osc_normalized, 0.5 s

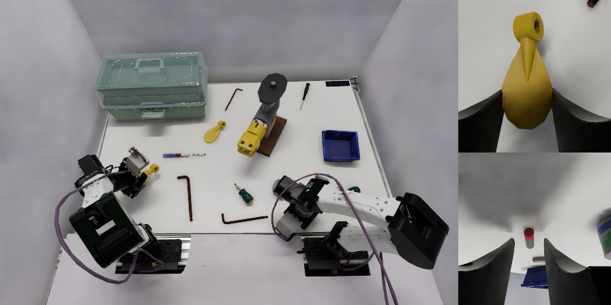R 143 -233 24, 14 -13 -98, 70 71 0, 34. L 239 371 54, 59 -40 -71, -67 -73 -15, 52. Camera -167 25 946, 50 2 -87, -1 -100 -2

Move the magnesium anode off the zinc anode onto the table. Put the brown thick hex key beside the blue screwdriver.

[0.014, 0.040, 0.247, 0.054, 0.011, -0.058, -0.81, -0.031, -0.006, -0.031, -0.007, 0.037, 0.011, -0.87]
